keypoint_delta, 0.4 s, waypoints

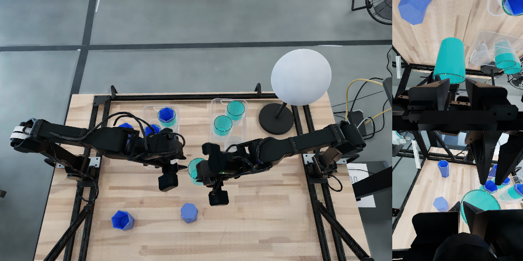R 5 788 206, -67 74 -5, -12 -5 99, 5. L -46 764 253, 70 72 6, -14 6 99, 26. Camera 1018, -1 90 43, 100 1 0

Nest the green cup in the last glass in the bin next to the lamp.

R558501546502499578521500566 L372549450504503468488504476
